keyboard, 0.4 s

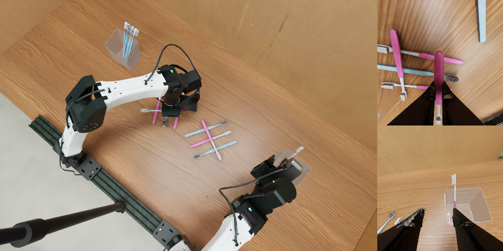R 290 756 77, 54 53 65, 73 9 -68, 40. L -58 878 293, -4 100 -6, -3 -6 -100, 11. Camera 946, 1 97 26, 100 -1 0

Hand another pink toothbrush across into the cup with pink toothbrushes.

R> a45 f1 w10 i6 e2 z14 L> r17 w3 k7 q14 l3 x11
